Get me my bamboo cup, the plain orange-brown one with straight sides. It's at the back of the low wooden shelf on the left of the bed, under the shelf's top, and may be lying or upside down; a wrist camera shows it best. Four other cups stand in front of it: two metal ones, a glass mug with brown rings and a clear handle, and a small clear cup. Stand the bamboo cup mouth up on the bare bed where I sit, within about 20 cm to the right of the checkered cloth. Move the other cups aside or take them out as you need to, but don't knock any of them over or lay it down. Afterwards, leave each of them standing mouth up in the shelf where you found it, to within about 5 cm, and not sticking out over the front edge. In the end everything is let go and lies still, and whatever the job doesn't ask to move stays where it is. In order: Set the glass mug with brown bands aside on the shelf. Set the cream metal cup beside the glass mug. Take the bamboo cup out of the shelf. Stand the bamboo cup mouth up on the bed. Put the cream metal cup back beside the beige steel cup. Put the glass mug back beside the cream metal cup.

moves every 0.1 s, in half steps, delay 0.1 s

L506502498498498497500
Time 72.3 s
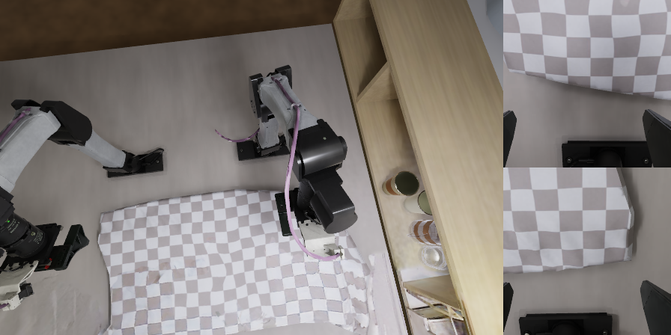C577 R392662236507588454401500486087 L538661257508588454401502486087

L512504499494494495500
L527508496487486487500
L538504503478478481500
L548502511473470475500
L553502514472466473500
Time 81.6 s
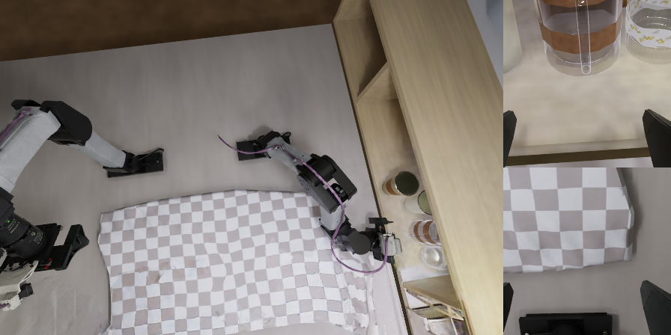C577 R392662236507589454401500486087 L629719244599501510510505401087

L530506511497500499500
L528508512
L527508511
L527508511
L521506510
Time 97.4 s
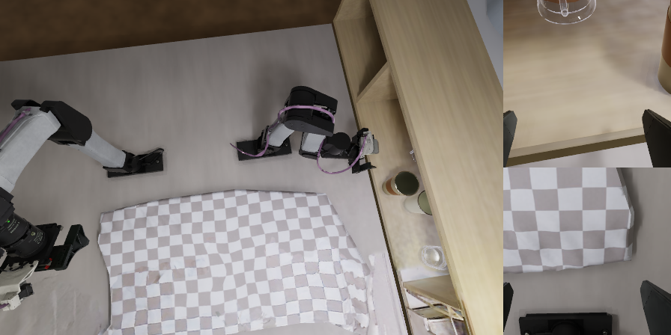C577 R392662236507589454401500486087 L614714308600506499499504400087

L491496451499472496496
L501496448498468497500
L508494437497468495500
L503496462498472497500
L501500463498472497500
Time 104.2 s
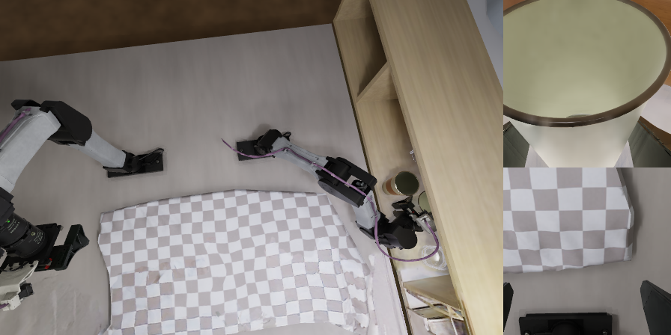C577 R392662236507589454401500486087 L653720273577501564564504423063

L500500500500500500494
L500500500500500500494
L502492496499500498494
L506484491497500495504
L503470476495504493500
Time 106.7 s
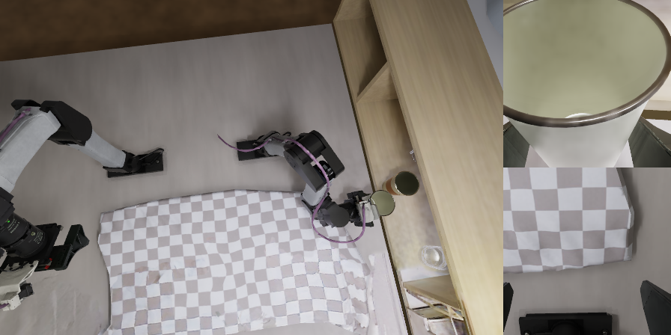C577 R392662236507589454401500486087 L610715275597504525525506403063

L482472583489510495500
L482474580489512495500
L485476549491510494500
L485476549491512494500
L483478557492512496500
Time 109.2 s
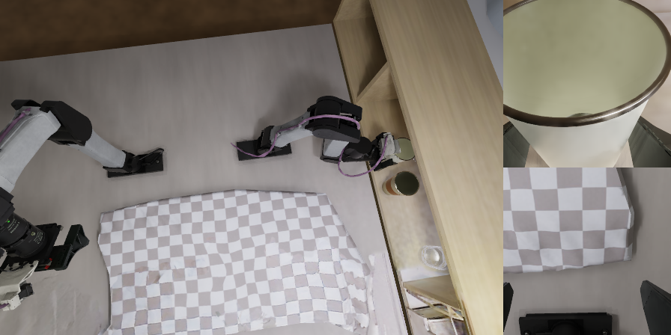C577 R392662236507589454401500486087 L636719316600503506506500400063

L502498499
L503498501503500498500
L502496499
L502496499503500498500
L500502500
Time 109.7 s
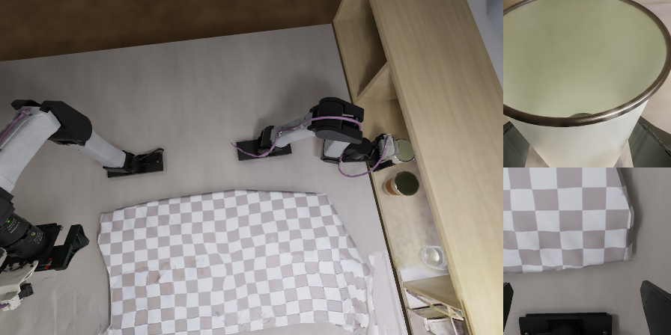C577 R392662236507589454401500486087 L637720315600503506506501400063

hold
hold
L496502501
L496502501
L496500501
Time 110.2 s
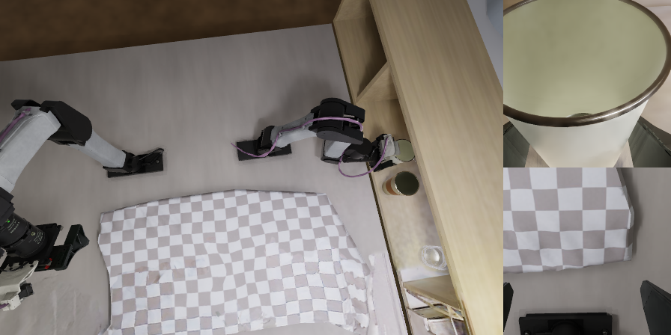C577 R392662236507589454401500486087 L637720315600502506506501400063

L496500501
L496500501
L496500501
L496500501
L496500501
L496502501
L496502501
L496502501
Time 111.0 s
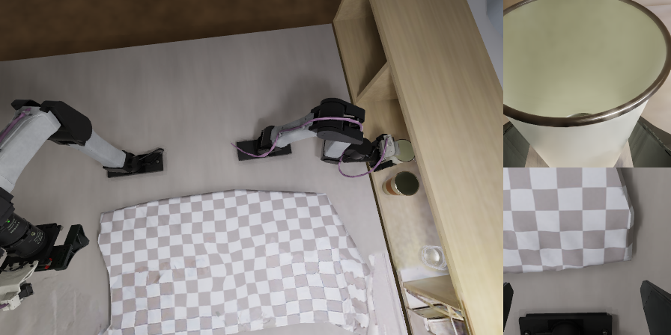C577 R392662236507589454401500486087 L637720315600502506505502400063

L496500501501500502524
L496502501501500502524
L496500501501500502516
L496500501
L496500501
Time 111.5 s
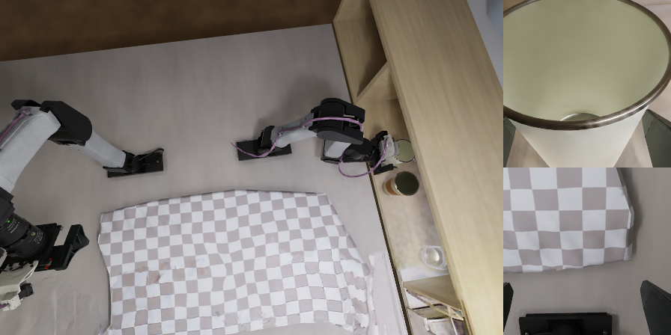C577 R392662236507589454401500486087 L637720316600503506505503400086

L496500501
L484492499
L473482499
L449468496502500499500
L434448496504500495500
L435446494505500494500
L432450489508500494500
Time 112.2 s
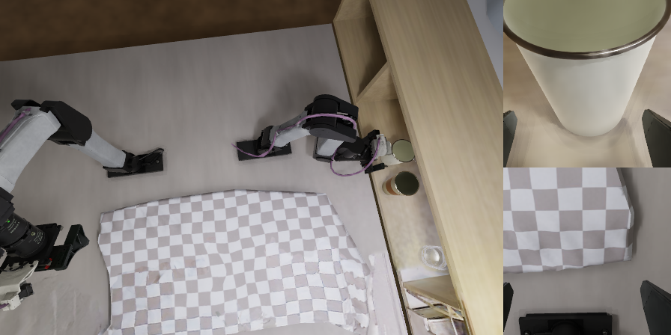C577 R392662236507589454401500486087 L626719316600507505505505400086

L426456488511500495500
L424460489511498495500
L433464476518500498500
L439466464525502497500
L463468446533506499500
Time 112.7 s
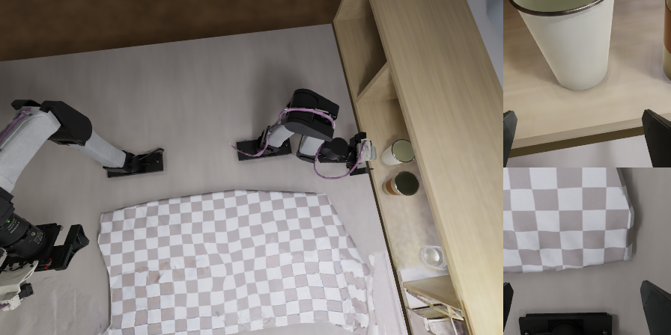C577 R392662236507589454401500486087 L611714309600508500499518402086

L485472435540508499500
L502476428543508499500
L516464421543510495500
L518462444530504491500
L516466445532504493500
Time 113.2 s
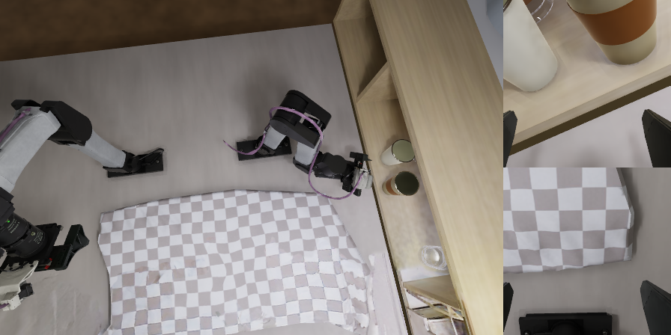C577 R392662236507589454401500486087 L610713294599512492488543411086

L518476437535506498500
L515480444528506498500
L514476439529508497500
L516480431533510499500
L514480439528508498500
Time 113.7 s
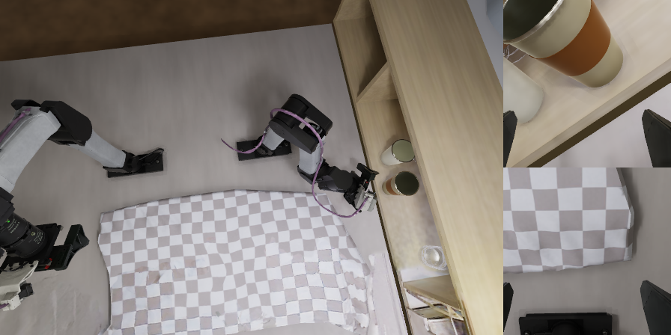C577 R392662236507589454401500486087 L612712281598517487479561424086

L515476437527508496500
L515478429533510499500
L513478438525508497500
L514474432527510496500
L515478427532510497500
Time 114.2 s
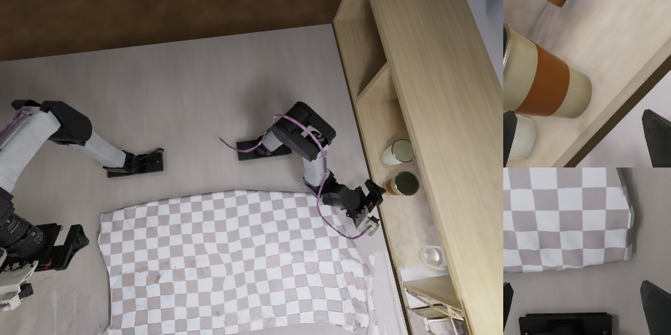C577 R392662236507589454401500486087 L614712268596523483471575441086

L512480436525508497500
L520478440525508497500
L531480442529508500500
L549480444530512499500
L559478452529514497500
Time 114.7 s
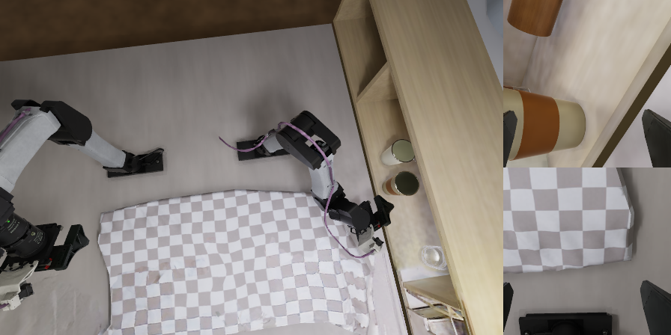C577 R392662236507589454401500486087 L620712257594530482465585461086

L573482472527514496500
L584486488522512497500
L572488499518508498500
L572490502513510498500
L576488501513512498500
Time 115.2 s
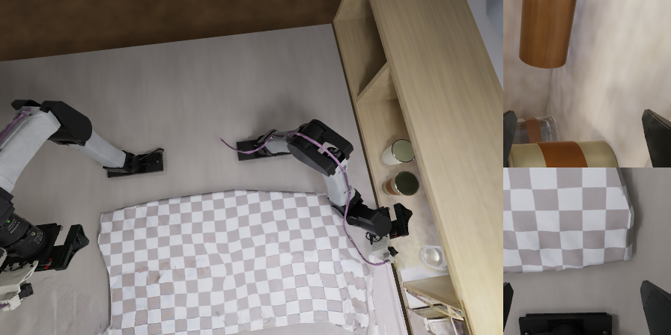C577 R392662236507589454401500486087 L634712257592534482462590477086

L577488503511510498500
L581490508513510498500
L582492502513510498500
L577490503511510498500
L570490503508510497500
